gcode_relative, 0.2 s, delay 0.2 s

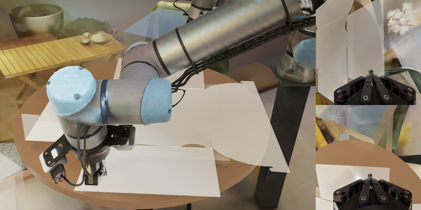R 443 -279 64, 19 -1 -98, -98 7 -19, 0. L 696 315 64, -3 -39 -92, 6 92 -39, 0. Camera 589 906 604, -3 -85 -52, -100 3 1

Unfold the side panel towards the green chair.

T1 G91 G1 X-0.4 Y-1.4 Z-3.1 A0.0 B0.0 C0.0 S0.1
T2 G91 G1 X-0.2 Y0.3 Z-2.7 A0.0 B0.0 C0.0 S0.2
